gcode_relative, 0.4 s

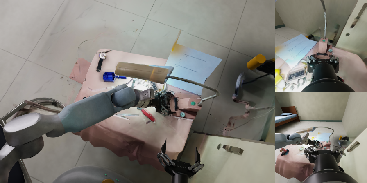R 427 -200 234, 82 14 -55, 15 -99 -2, 104. L 609 -155 12, 33 -72 -61, -91 -42 0, 81. Camera 357 -67 949, 25 10 -96, 38 -93 0

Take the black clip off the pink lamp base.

T2 G91 G1 X0.1 Y-0.4 Z-0.9 A-0.5 B-0.3 C0.1 S50.6
